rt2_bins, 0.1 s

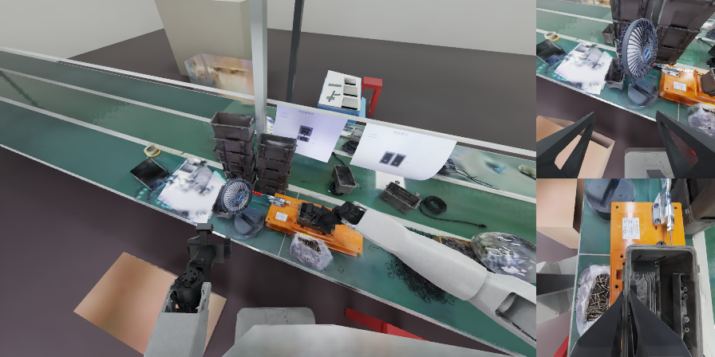R 484 -150 145, 20 49 -85, 94 -34 2, 9. L 374 242 279, 81 0 -59, -1 -100 0, 89. Base. Camera 159 59 892, 62 -1 -79, -1 -100 1

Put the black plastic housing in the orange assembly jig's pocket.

0 127 129 120 127 128 127 255 128 128 128 128 128 128 3 128 128 128
